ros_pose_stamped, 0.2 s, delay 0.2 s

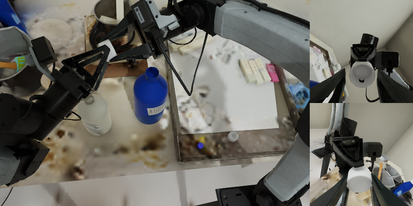R 302 11 336, -30 94 -14, 83 34 44, 37. L 294 29 330, 59 -75 28, -46 -3 89, 53. Camera 6 -3 702, 42 -12 -90, -15 -99 6
right_pose: {position: {x: 0.3017, y: 0.0111, z: 0.3364}, orientation: {x: -0.294, y: -0.696, z: -0.496, w: 0.428}}
right_gripper: {position: 0.0368}
left_pose: {position: {x: 0.2936, y: 0.0290, z: 0.3297}, orientation: {x: 0.594, y: 0.084, z: 0.402, w: 0.692}}
left_gripper: {position: 0.0526}

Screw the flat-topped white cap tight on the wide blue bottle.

right_pose: {position: {x: 0.3018, y: 0.0121, z: 0.3345}, orientation: {x: -0.296, y: -0.694, z: -0.495, w: 0.431}}
right_gripper: {position: 0.0304}
left_pose: {position: {x: 0.2807, y: 0.0457, z: 0.3223}, orientation: {x: 0.595, y: 0.083, z: 0.401, w: 0.691}}
left_gripper: {position: 0.0569}
